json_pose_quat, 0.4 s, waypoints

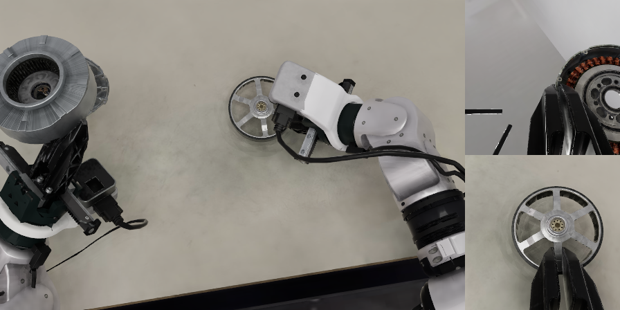R 423 -75 47, 52 60 -60, 84 -48 25, 7. L 322 139 243, 43 -57 70, 81 59 -1, 3. Camera 70 30 692, 43 -5 -90, -11 -99 0
{"right": {"position": [0.423, -0.075, 0.047], "rotation": [0.118, -0.745, -0.497, -0.430], "gripper": 0.007}, "left": {"position": [0.322, 0.139, 0.243], "rotation": [0.821, 0.172, 0.348, -0.419], "gripper": 0.003}}

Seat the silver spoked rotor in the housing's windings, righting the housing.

{"right": {"position": [0.402, -0.125, 0.059], "rotation": [0.148, -0.780, -0.441, -0.419], "gripper": 0.000}, "left": {"position": [0.334, 0.149, 0.255], "rotation": [0.790, 0.100, 0.401, -0.453], "gripper": 0.000}}
